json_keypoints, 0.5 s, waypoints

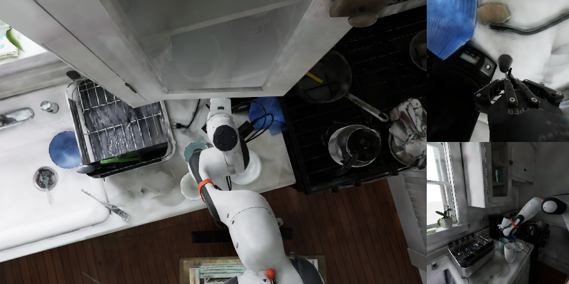R 680 50 37, 36 1 -93, -52 83 -19, 7. Camera 499 82 1164, 7 -1 -100, -18 -98 -1
{"arm": {"points": [637.3, 48.4, 148.8, 687.4, 38.5, 39.4, 673.4, 61.0, 34.3]}}

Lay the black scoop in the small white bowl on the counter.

{"arm": {"points": [560.5, -8.1, 193.5, 605.7, 6.4, 82.8, 589.0, 17.5, 79.3]}}
